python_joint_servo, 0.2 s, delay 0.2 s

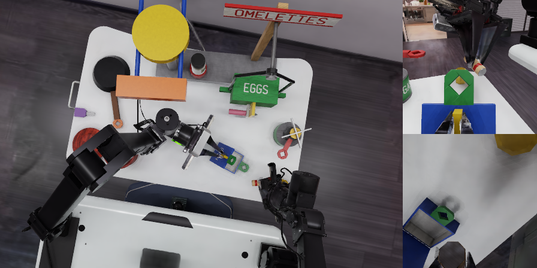R joints 0 67 27 -37 -21 70, 195 -243 90, 20 36 -91, -89 -31 -32, 16. L joints -39 144 66 72 70 8, 258 -122 93, -34 -94 -2, -94 34 0, 7. Camera 262 -67 999, 5 1 -100, 16 -99 0
right.servo_j([-0.003, 1.170, 0.476, -0.648, -0.368, 1.214])
right.gripper.move(0.016)
left.servo_j([-0.683, 2.507, 1.149, 1.255, 1.219, 0.132])
left.gripper.move(0.007)

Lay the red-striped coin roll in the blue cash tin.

right.servo_j([0.204, 1.452, 0.517, -0.337, -0.425, 2.077])
right.gripper.move(0.000)
left.gripper.move(0.000)
